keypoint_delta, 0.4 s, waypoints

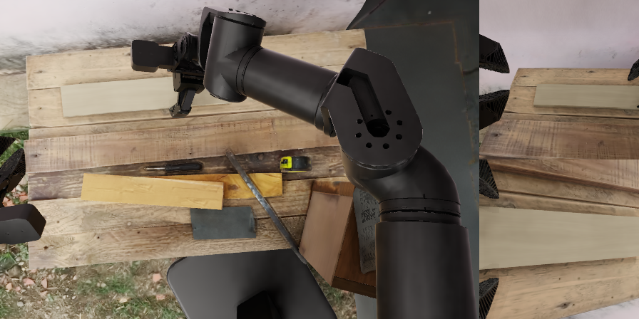R -179 752 227, -50 87 -4, -7 1 100, 95. L -412 552 66, -7 71 70, 7 70 -71, 24. Camera 758, 0 100 8, 100 0 0

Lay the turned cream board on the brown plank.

R498504499498500540503500460 L500500500501503497500496503
